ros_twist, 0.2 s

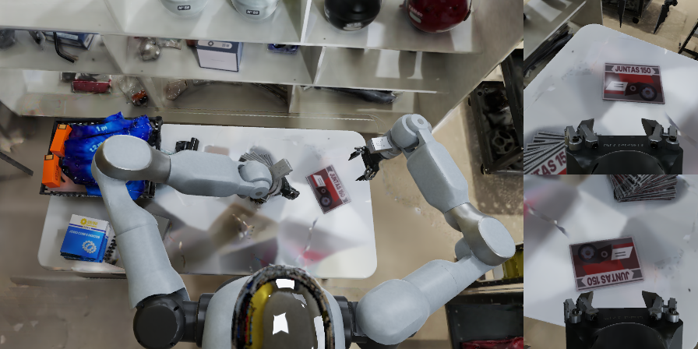R 487 -300 121, -4 33 -94, 97 26 5, 75. L 428 -86 136, 26 -46 -85, -88 -48 -1, 74. Camera 30 34 1333, 34 -1 -94, 2 -100 1

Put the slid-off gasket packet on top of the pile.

right_twist: {linear: {x: -0.013, y: 0.015, z: -0.026}, angular: {x: -0.16, y: 0.06, z: 0.37}}
right_gripper: {position: 0.071}
left_twist: {linear: {x: -0.030, y: -0.146, z: -0.050}, angular: {x: 0.03, y: 0.05, z: -0.20}}
left_gripper: {position: 0.074}
